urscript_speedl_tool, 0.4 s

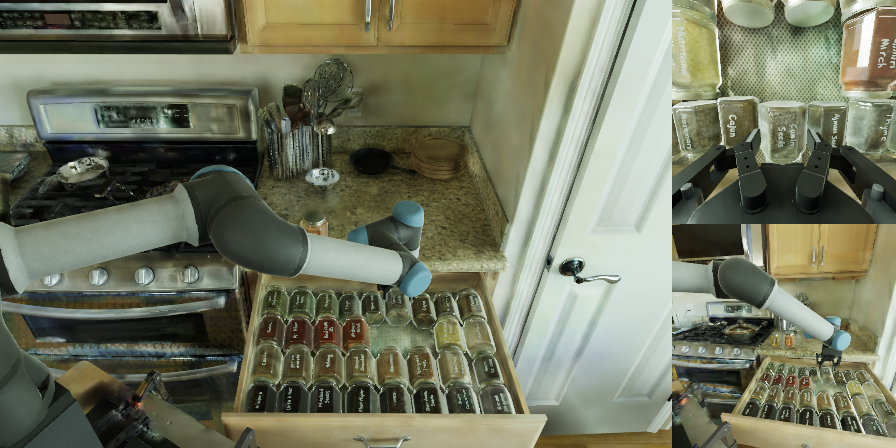R 174 983 952, 0 100 0, -100 0 2, 58. Camera 917, 0 61 79, 100 0 0

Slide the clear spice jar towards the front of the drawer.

speedl(in_tool([-0.001, 0.001, 0.027, 0.00, 0.00, 0.00]), a=5)
rq_move(81)
